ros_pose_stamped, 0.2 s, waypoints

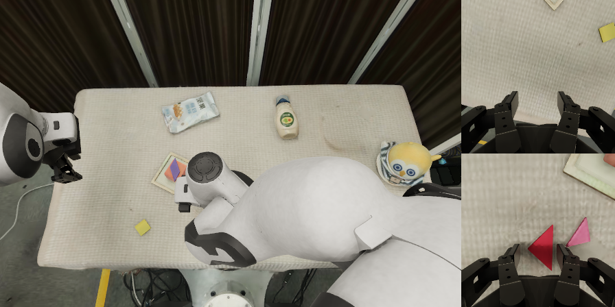R 367 34 24, 0 0 -100, 100 0 0, 48. L 437 395 169, 0 0 -100, -95 -30 0, 51. Camera 173 -24 850, 41 2 -91, 2 -100 -1
right_pose: {position: {x: 0.3670, y: 0.0342, z: 0.0237}, orientation: {x: -0.708, y: -0.706, z: 0.000, w: 0.002}}
right_gripper: {position: 0.0476}
left_pose: {position: {x: 0.4371, y: 0.3955, z: 0.1687}, orientation: {x: 0.806, y: -0.592, z: 0.003, w: 0.001}}
left_gripper: {position: 0.0512}

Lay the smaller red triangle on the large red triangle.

right_pose: {position: {x: 0.3669, y: 0.0345, z: 0.0195}, orientation: {x: -0.709, y: -0.705, z: 0.000, w: 0.001}}
left_pose: {position: {x: 0.4370, y: 0.3955, z: 0.1686}, orientation: {x: 0.806, y: -0.592, z: 0.002, w: 0.002}}
